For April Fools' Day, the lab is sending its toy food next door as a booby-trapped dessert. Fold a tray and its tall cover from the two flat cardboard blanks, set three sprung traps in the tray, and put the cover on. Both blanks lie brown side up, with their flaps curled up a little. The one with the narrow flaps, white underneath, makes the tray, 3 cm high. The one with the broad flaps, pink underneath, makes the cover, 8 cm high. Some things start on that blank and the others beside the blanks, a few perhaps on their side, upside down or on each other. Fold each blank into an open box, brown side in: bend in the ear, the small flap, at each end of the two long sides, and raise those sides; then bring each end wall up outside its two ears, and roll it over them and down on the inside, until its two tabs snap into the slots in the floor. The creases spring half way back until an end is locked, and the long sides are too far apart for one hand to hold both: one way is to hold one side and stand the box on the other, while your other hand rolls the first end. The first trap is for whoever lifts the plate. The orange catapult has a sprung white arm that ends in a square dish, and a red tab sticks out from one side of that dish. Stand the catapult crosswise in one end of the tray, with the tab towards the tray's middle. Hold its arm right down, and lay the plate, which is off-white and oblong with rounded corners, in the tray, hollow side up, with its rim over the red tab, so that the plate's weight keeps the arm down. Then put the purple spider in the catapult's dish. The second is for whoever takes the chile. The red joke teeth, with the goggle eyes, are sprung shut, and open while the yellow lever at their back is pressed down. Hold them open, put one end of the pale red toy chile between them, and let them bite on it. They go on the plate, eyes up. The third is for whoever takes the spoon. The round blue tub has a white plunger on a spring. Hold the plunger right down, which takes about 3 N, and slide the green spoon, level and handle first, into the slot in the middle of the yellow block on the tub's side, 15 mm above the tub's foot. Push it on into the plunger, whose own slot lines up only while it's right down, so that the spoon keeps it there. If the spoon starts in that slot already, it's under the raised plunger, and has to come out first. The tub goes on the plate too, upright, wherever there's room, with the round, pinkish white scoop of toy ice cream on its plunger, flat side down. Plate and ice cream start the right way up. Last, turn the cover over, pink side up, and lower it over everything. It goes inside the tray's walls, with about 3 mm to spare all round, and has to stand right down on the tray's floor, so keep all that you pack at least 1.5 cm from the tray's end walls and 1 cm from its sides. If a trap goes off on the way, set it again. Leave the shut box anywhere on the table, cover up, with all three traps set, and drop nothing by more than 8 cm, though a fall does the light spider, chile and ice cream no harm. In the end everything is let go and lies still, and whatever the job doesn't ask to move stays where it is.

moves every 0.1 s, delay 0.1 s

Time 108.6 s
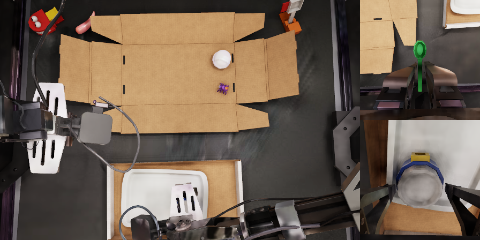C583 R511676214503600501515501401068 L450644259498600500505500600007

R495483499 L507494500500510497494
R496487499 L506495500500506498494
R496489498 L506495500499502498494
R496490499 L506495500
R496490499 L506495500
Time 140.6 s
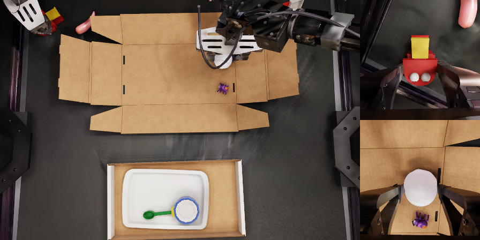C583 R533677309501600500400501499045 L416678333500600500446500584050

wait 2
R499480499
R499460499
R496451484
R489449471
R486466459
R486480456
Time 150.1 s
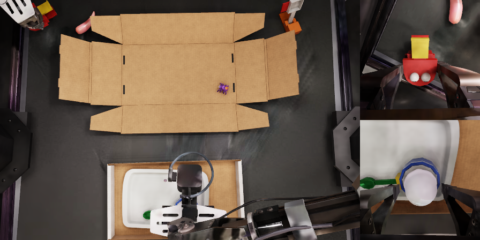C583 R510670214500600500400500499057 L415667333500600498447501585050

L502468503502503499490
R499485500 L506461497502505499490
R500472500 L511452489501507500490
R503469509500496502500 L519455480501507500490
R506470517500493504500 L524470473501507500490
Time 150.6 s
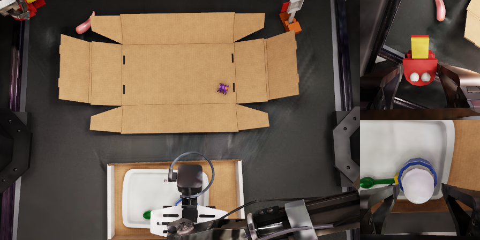C583 R511668214502600501400502498057 L417650330500600499452501588050

R510475524500491505500 L526480470501506499490
R514484533501490505492 L524489467501505500490
R517489537501488505492 L523497464500505500490
R518491539502487505495 L524501463499505500490
R513493528501491504500 L516502474499504500490
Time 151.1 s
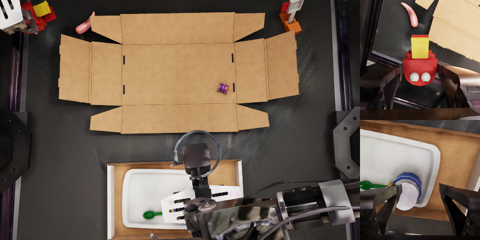C583 R516661226496600502402497481050 L428642317500600501460500591050

R514493527501491504495 L516502475499503501490
R517495530502489504495 L518502471499502501490
R519494536502487504500 L523502465499504501490
R513496528501492503500 L517502473499504501490
R513495529501492504494 L516503474499504501490
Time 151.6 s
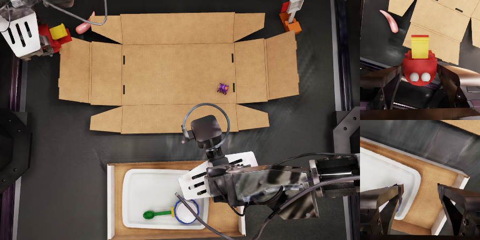C583 R523660239492600503407493465046 L437642305500600500464500593050

R517496531502489504494 L517503471499503501490
R519495536502487504500 L522503465500504500490
R514496528502492503500 L517502474500504500490
R515498527501492503495 L516502474500504500490
R516498529502488504495 L517503473499503501490
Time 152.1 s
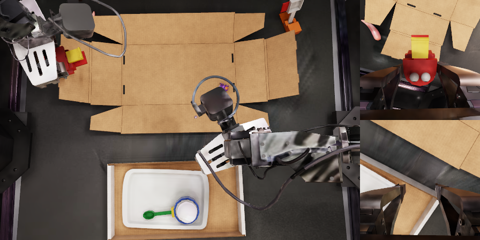C583 R529659252487599503414490450039 L445642294501600500469500595050

R519498536502487504500 L522503466499504501490
R514497528501492503500 L517502474500504501490
R514497526501492503494 L517503474500503501490
R517498529502490503494 L519503472499503501490
R520498535502488504500 L523503467499504501490
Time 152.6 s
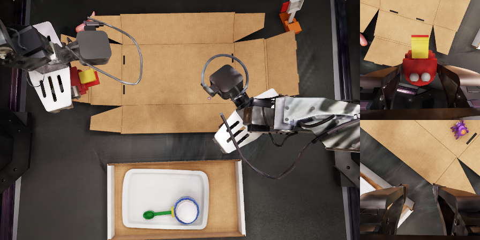C583 R535658265482598503425489435032 L452642283500600500472500596050

R515499527501493503500 L520502476500504501490
R514499526502493503494 L521501476500504500490
R516499528503489503494 L523501473500503500490
R519499535503488504500 L526500468500504500490
R515499527502493503500 L521500475500503500490
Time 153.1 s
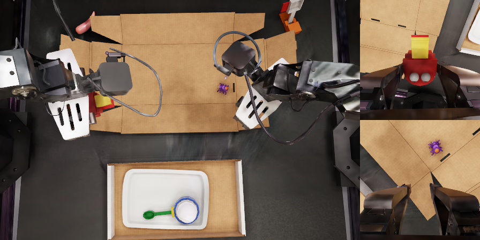C583 R542658278477597504439489422025 L460643271500600500477500597050

R515499527503493503495 L520501475500503500490
R516499528503490503495 L522501473500503500490
R519499536504489503500 L526501467500504500490
R515500527502494503500 L521500475500504500490
R515500525503493503494 L520500475500503500490
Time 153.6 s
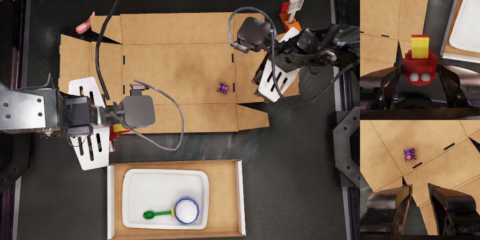C583 R549657293473596505453491412021 L469643259500600500483500598050

R515499527503490503494 L523500472500503500490
R519499534504489504500 L526500466500504500490
R515500527502494503500 L519501473500503500490
R513499527502494503495 L520501474500503500490
R513499529503491503495 L522501472501503500490
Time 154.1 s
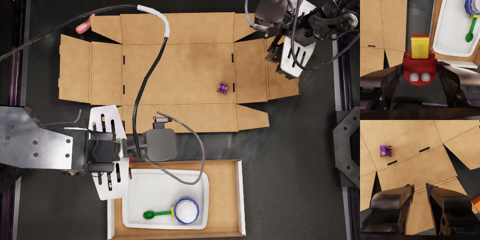C583 R556656305469595506467495406014 L477643248500600500487500599050

R517499537504490504500 L526500466500504500490
R512499528502494503500 L519500473500503500490
R512500527502493503500 L519504474500503500490
R512499530503490504500 L522507472500504500490
R516500537503489504500 L525510467501505500490
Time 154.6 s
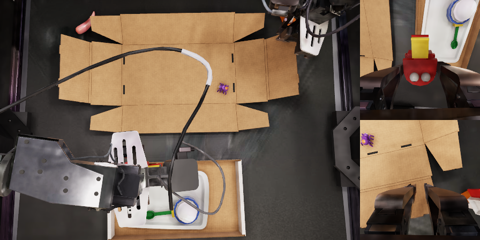C583 R562656317465593505484500401011 L486644237499600500491500600050

R512500528502494503500 L517507475501504500490
R507505522502494503490 L512516482500503499490
R504510519503491504490 L511527488500503499490
R505512520503491504500 L511533489500504499490
R505509518502495503500 L505527491500504500490
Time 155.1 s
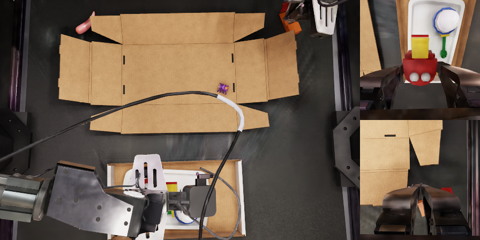C583 R567658327460592504501505400000 L493651229500600500497500600050

R501504511 L501524494500503501490
R498501505 L499523497501503501490
R497500503 L499522498
R497500503 L499519499
R497501502 L498515499
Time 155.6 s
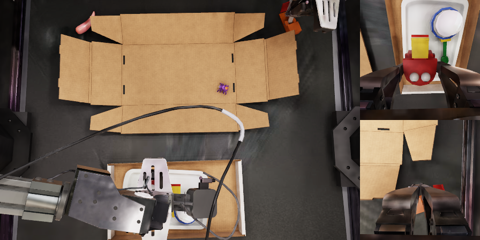C583 R568660330459591504504506400000 L494660227500600500500500600050

R497500502 L498513499501502501490
R498500502 L498514499
L499512499500503500490
L498513499
L498510500
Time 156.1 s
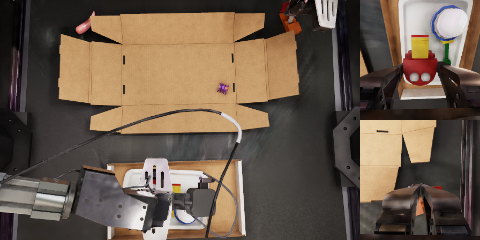C583 R568660331458591504503506400000 L494664227501600500502500600050

L498507500
L498505499
L498504499
L499504500
L498505500
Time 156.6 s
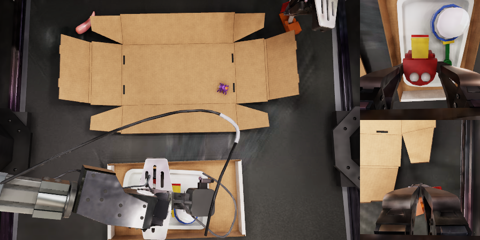C583 R567660331458591504503506400000 L494665227501600499502500600050

L498503500
hold
hold
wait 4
L500508500
L500514499
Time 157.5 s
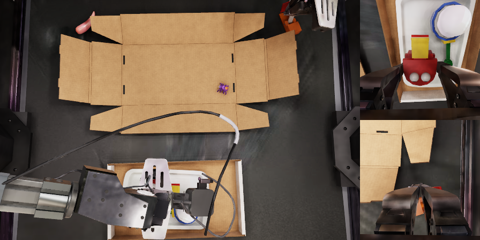C583 R567660331458591504503506400000 L493667227500600500503500600050

L500513499
L500512500
L501511500
L500510501
L500509500
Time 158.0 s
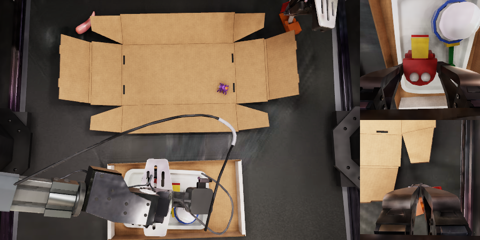C583 R567660331458591504503506400000 L494672227500600500503500600050

L500506501
L500505501
L500506501
L500508501
L499505501
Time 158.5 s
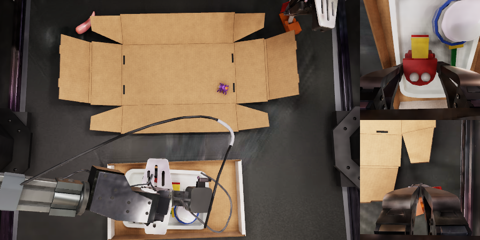C583 R567660331458591504503506400000 L494675227500600500503500600050

L500502501
hold
hold
L501500500500500500514
L500500501500500500514
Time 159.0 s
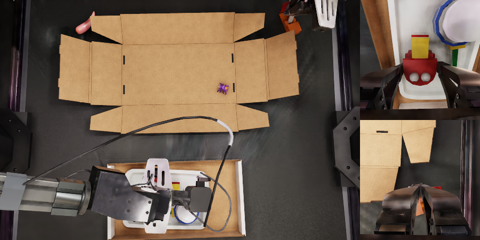C583 R567660331458591504503506400000 L493676227500600500503500600050

L500500500500500500512
hold
hold
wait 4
L500487500
L500473499
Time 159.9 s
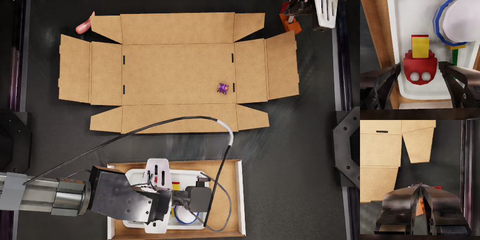C583 R567660331458591504503506400000 L493676227500600500503500600062

L501460499
L505449498
L499450509500500495495
L495452521500499493495
L490467532500499492491
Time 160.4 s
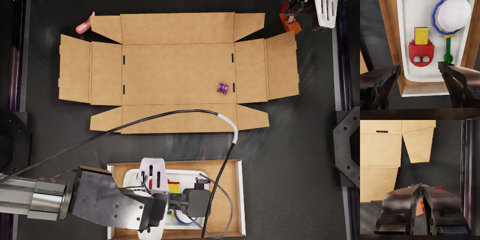C583 R567660331458591504503506400000 L491662228500600500504500600060

L485482540499498494493
L484492542500498494500
L483496542500498495494
L482497540500499495494
L482497540500499495500
